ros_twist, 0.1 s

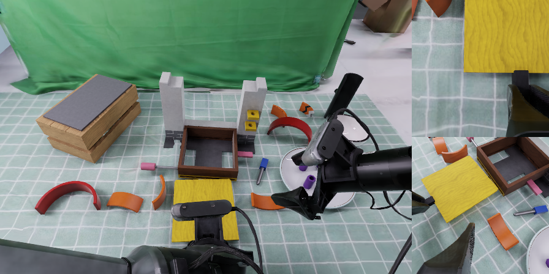R 275 -139 130, 38 58 -72, 84 -54 1, 99. L 168 15 37, 42 2 -91, 5 -100 0, 16. Camera 12 29 517, 69 -2 -73, 1 -100 3

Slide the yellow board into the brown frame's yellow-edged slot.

right_twist: {linear: {x: 0.000, y: 0.000, z: 0.000}, angular: {x: 0.00, y: 0.00, z: 0.00}}
right_gripper: {position: 0.099}
left_twist: {linear: {x: 0.033, y: 0.000, z: -0.006}, angular: {x: -0.06, y: 0.00, z: -0.01}}
left_gripper: {position: 0.000}
